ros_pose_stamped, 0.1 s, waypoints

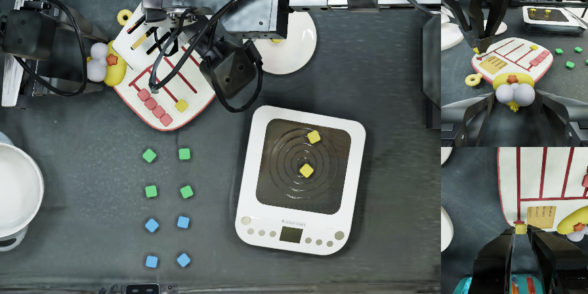R 38 -24 49, 2 5 -100, -68 73 2, 13. L -9 59 18, -14 -87 -47, -99 14 5, 54. Camera -114 -1 884, 0 -11 -99, 0 -99 11
right_pose: {position: {x: 0.0381, y: -0.0245, z: 0.0490}, orientation: {x: -0.367, y: 0.930, z: 0.019, w: 0.017}}
right_gripper: {position: 0.0126}
left_pose: {position: {x: -0.0094, y: 0.0590, z: 0.0178}, orientation: {x: 0.573, y: -0.639, z: 0.321, w: 0.400}}
left_gripper: {position: 0.0537}

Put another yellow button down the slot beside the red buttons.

right_pose: {position: {x: 0.0387, y: -0.0268, z: 0.0429}, orientation: {x: -0.371, y: 0.929, z: 0.008, w: 0.012}}
right_gripper: {position: 0.0000}
left_pose: {position: {x: -0.0099, y: 0.0591, z: 0.0178}, orientation: {x: 0.573, y: -0.638, z: 0.322, w: 0.401}}
left_gripper: {position: 0.0143}
